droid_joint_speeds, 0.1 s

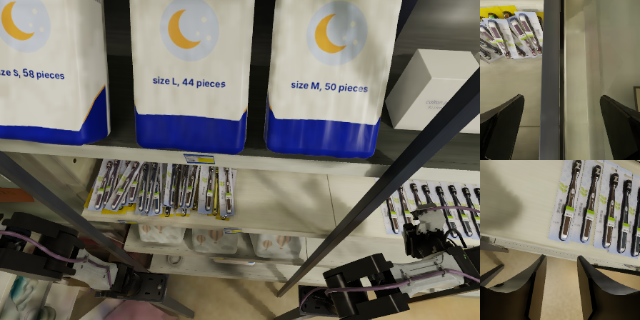R joints -73 65 47 -45 -53 -80, 181 -510 146, 84 -2 -53, 17 -94 30, 35. L joints 91 93 88 -86 29 -89, 108 590 213, 49 0 -87, 0 100 0, 87. Camera -110 -17 912, 55 3 -84, 7 -100 2

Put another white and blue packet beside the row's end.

[-0.41, -0.64, -0.21, -0.79, -0.15, -0.73, 0.59, 0.00, 0.00, 0.00, 0.00, 0.00, 0.00, 0.00]
